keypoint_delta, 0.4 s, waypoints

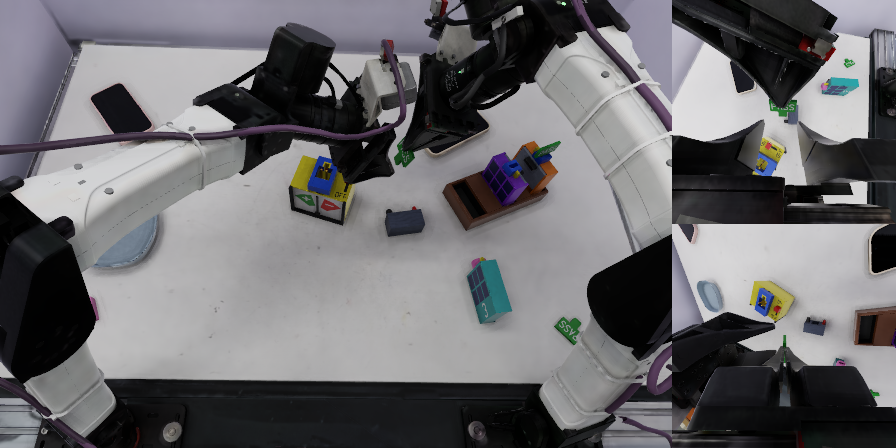R 123 490 375, -45 85 26, 89 43 14, 4. L 86 505 365, 87 45 17, 20 -2 -98, 55. Camera 698, 3 90 44, 100 -3 0

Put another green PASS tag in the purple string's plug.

R534485509570528509563518489 L483476493501497497504495498
